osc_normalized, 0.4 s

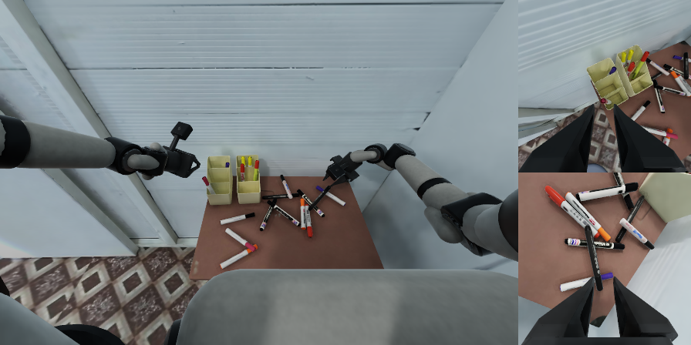R 555 -202 96, -1 45 -89, 77 57 28, 30. L 519 269 225, 64 -30 -71, -43 -90 0, 29. Base. Camera 63 58 654, 70 0 -72, 0 -100 0

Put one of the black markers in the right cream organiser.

[-0.001, -0.071, -0.073, -0.230, -0.015, 0.141, 0.32, 0.000, 0.000, 0.000, 0.000, 0.000, 0.000, 0.34, 0.000, 0.000, 0.000]
